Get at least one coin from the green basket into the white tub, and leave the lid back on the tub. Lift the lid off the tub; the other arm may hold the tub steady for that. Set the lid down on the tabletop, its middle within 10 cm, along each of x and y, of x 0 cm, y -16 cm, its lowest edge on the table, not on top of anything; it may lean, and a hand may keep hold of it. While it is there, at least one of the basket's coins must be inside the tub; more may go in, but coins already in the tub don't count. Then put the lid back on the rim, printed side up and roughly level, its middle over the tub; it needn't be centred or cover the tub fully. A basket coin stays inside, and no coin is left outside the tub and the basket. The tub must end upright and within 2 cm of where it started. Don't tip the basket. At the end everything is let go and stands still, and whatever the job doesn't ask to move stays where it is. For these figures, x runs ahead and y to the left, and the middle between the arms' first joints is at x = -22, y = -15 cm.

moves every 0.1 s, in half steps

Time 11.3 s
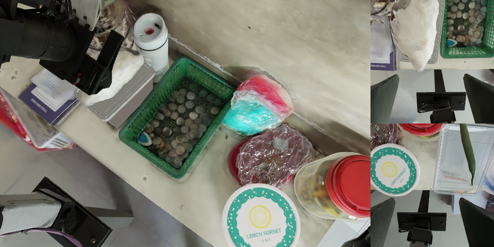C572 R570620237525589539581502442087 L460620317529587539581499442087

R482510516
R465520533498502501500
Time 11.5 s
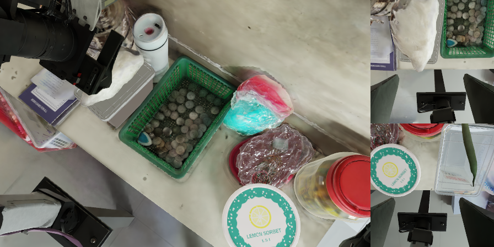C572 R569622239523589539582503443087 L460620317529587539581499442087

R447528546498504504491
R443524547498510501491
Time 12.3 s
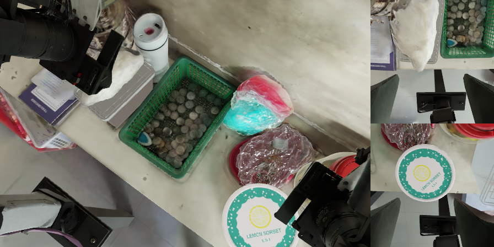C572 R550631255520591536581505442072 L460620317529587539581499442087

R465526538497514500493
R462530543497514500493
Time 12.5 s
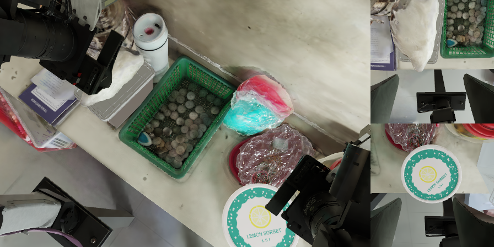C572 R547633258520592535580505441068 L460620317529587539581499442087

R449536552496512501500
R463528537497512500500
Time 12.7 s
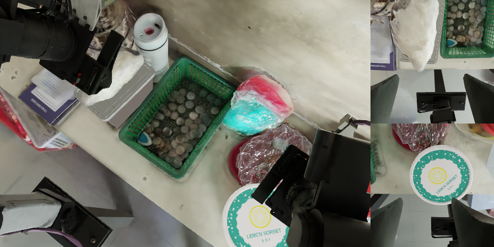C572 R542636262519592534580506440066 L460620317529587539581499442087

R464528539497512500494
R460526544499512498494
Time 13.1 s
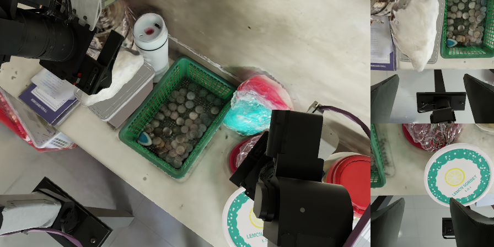C572 R535641268518594530578505438061 L460620317529587539581499442087

R465516548503512498493
R461510555508512497493
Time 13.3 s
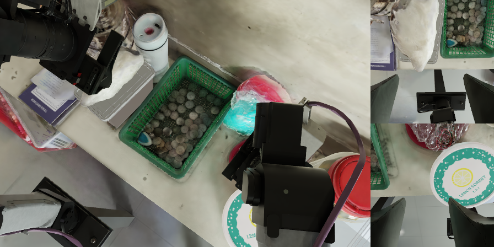C572 R531645271517595528577504436056 L460620317529587539581499442087

R448514565506510498500
R462510553505510496500
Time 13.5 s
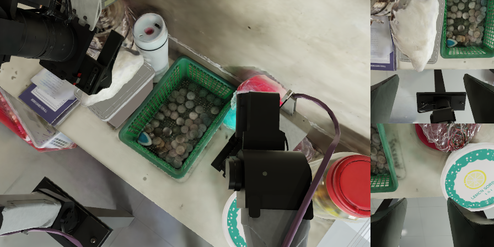C572 R526647275517595526576504436054 L460620317529587539581499442087

R462510553505510496493
R459508559508510497493
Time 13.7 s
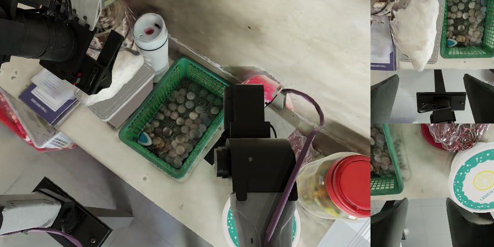C572 R523649279517595525575504434050 L460620317529587539581499442087

R448512568506510498500
R460510554506508498500
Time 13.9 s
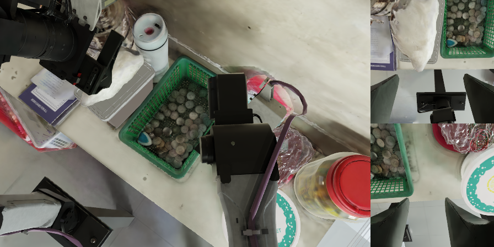C572 R520651282517595525575504434048 L460620317529587539581499442087

R460512551504508499493
R456510555506508498493
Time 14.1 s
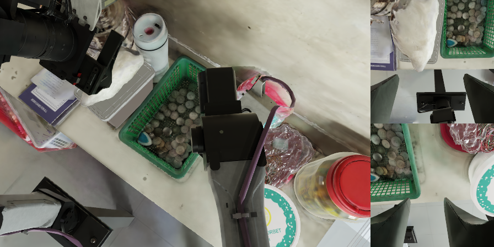C572 R516653285516596524574505433045 L460620317529587539581499442087

R445516564504508499500
R457514546503508498500
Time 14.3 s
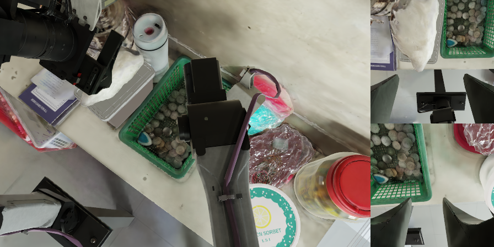C572 R512655290516596524573505432042 L460620317529587539581499442087

R458518548503508498494
R454514553504508499494
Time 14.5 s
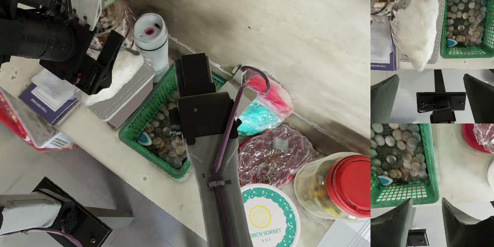C572 R508658293515596523572505431040 L460620317529587539581499442087

R444520563504508499500
R457518546503506498500
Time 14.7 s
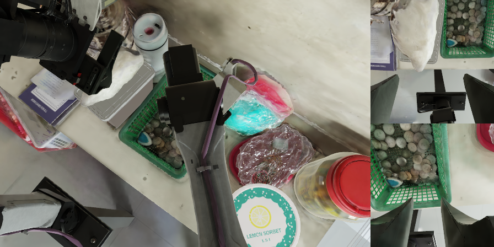C572 R504660298515596523571505430037 L460620317529587539581499442087

R459524545506506498500
R459526549509506499500
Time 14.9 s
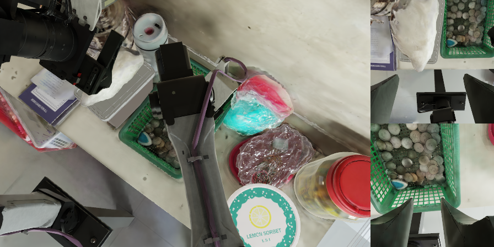C572 R501663300515597522571505430037 L460620317529587539581499442087

R456528552510504497500
R455544550508502497500
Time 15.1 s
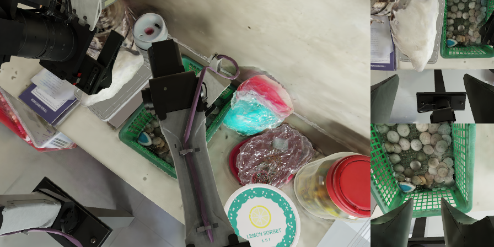C572 R496667305514596523570507429037 L460620317529587539581499442087

R456552549508502497500
R466544545508502497500
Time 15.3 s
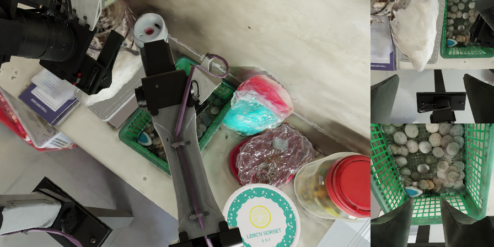C572 R494671307513596523570507429037 L460620317529587539581499442087

R480546530504502495500
R488544521502502493500
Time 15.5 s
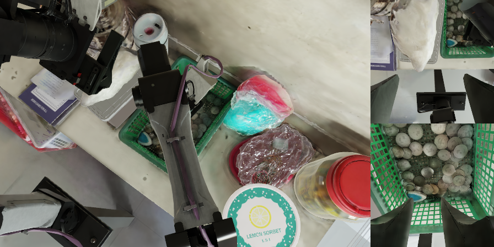C572 R491675309513596523570507429037 L460620317529587539581499442087

R493542515500502493500
R496544508497502492500
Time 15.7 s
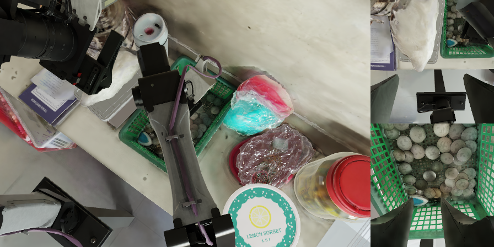C572 R491678310514596523570507429037 L460620317529587539581499442087

R496542505495502494500
R496534508498500494500
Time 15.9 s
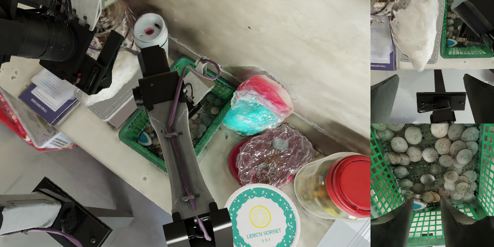C572 R491682310514597520570504428037 L460620317529587539581499442087

R496524508501500494500
R494520509501500494500
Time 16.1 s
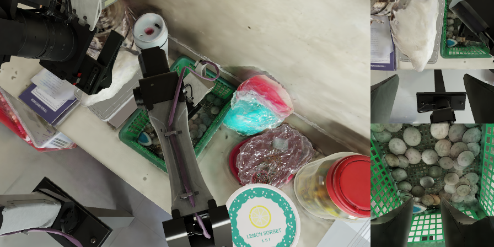C572 R491684310515597519570504428037 L460620317529587539581499442087

R496520508501500494500
R495524506500500493500
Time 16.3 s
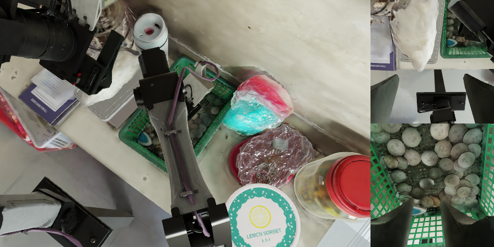C572 R491685310515597518570503428037 L460620317529587539581499442087

R495522506500500493500
R494512509
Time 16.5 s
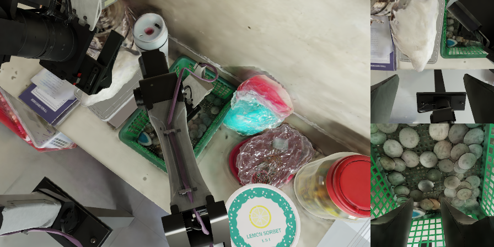C572 R491688310515597517570501428037 L460620317529587539581499442087

R495504511504500495500
R497498510504500495500
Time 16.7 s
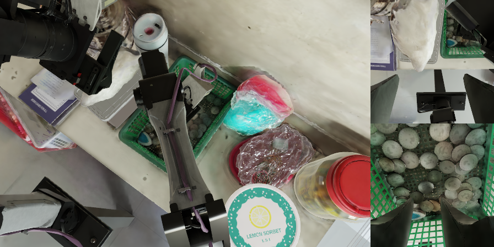C572 R491688310515597516570501428037 L460620317529587539581499442087

R497496510504500495500
R497496510504500495500
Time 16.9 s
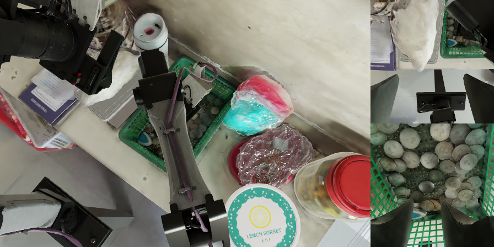C572 R491688310515597517570501428037 L460620317529587539581499442087

R498500507504500495500
R498500504
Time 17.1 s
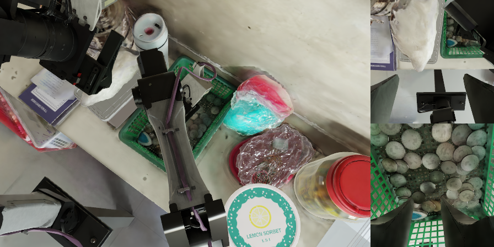C572 R490688311516597517570501428037 L460620317529587539581499442087

hold
hold
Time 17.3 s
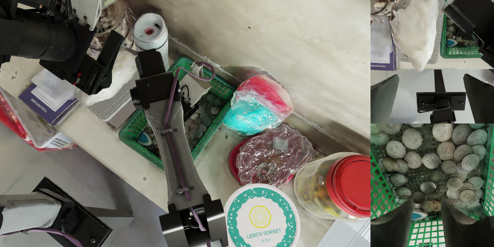C572 R490688311517597517570500428037 L460620317529587539581499442087

hold
hold
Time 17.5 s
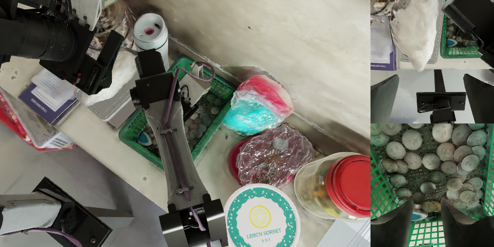C572 R490688311518597518570500428037 L460620317529587539581499442087

hold
hold
R500510500
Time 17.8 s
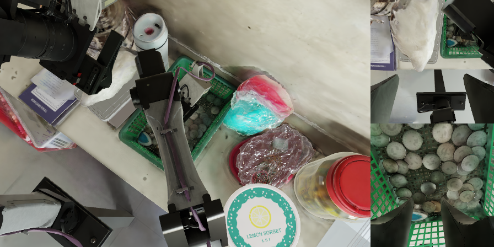C572 R490688311518597518570501428037 L460620317529587539581499442087

R500520500
R502528496
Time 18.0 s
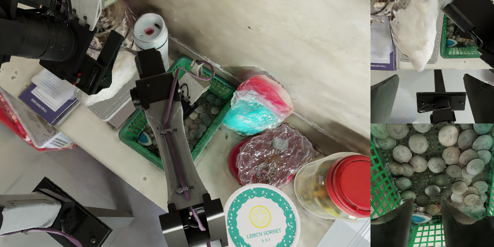C572 R490689313517596520570503428037 L460620317529587539581499442087

R504530485492500499500
R505526486492500499500
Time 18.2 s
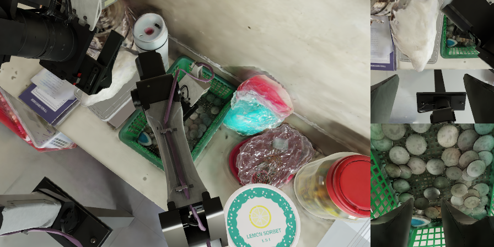C572 R490690312517597520570502428037 L460620317529587539581499442087

R503520488493500498500
R503524488494500499500
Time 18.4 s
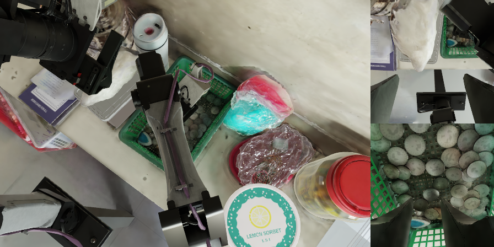C572 R490691312518597519570501428037 L460620317529587539581499442087

R505526489
R505528486
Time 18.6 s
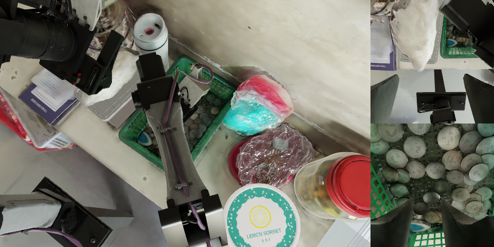C572 R490694312518597519570501428037 L460620317529587539581499442087

R505516486
R503508488
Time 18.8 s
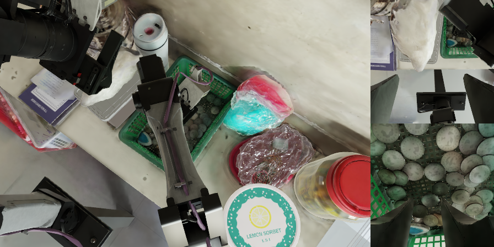C572 R490695312518597518570501428037 L460620317529587539581499442087

R503504490
R503504490
R503504490
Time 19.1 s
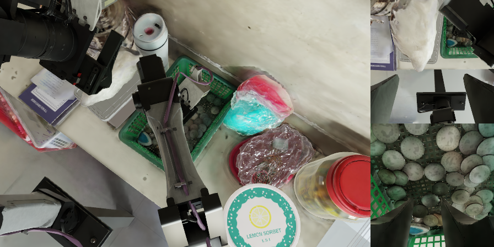C572 R490695312518597518570501428037 L460620317529587539581499442087

R503504490
R502502493
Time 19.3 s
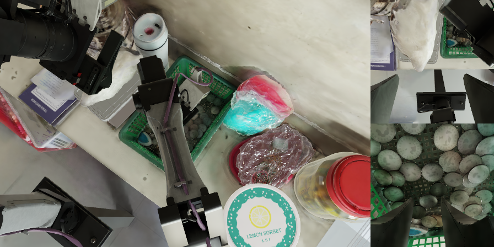C572 R490696311518597517570499428037 L460620317529587539581499442087

R502496496
R502494499
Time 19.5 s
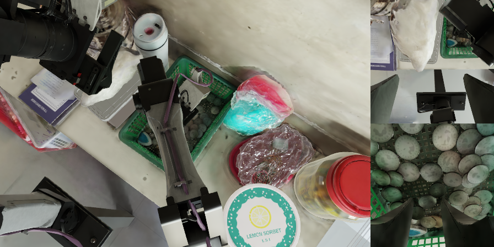C572 R490696311518597517570499428037 L460620317529587539581499442087

R502494499
R502494499
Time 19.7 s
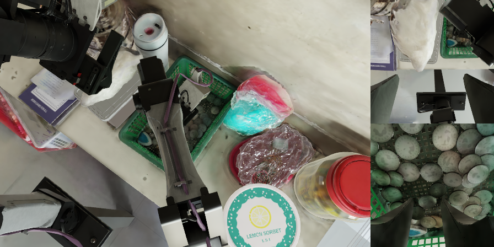C572 R490696311518597517570499428037 L460620317529587539581499442087

R500494497
R502494499
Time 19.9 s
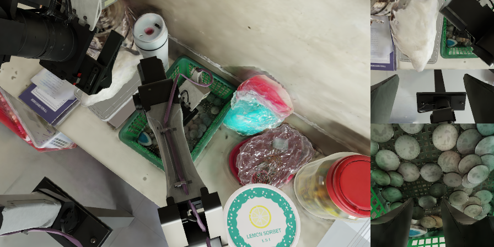C572 R490696311518597517570499428037 L460620317529587539581499442087

R502494499
R500494500
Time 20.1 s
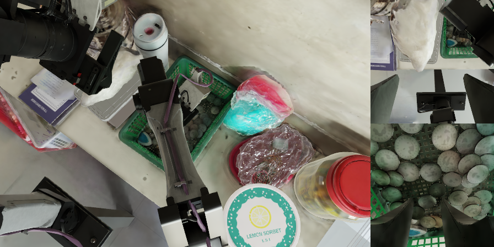C572 R491696311518597517570499428037 L460620317529587539581499442087

R500494500
R500494500
R500494500
R500494500
R500494500
R500494500
R498494501
R498494501
R500494503
R500494503
R498494501
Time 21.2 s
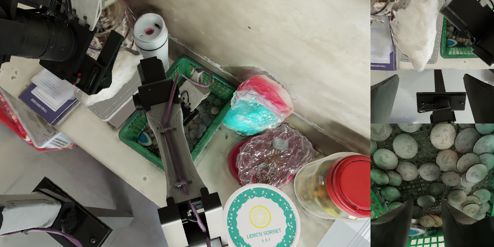C572 R491696310518597516570499428037 L460620317529587539581499442087

R497496502
hold
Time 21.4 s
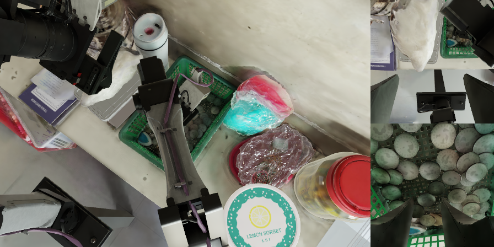C572 R491695310518597517570499428037 L460620317529587539581499442087

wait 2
R500504503
R500508503
R500512503
R500514503
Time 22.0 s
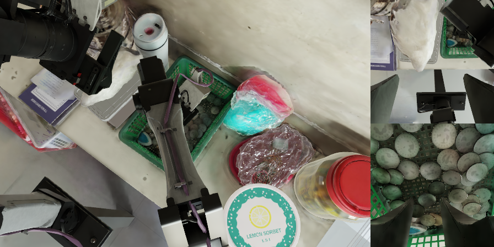C572 R490695311518597517570500428037 L460620317529587539581499442087

R500514500
R500514500
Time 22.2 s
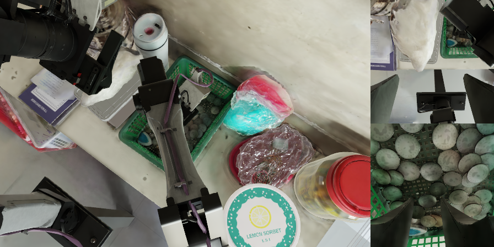C572 R490696311518597517570500428037 L460620317529587539581499442087

R500510500499500498495
R501508502500500500495
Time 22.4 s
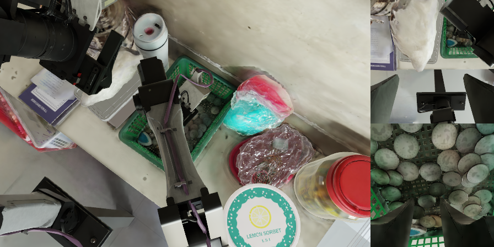C572 R490696311518597517570500428034 L460620317529587539581499442087

R501508502500500500495
R500508500500500500495
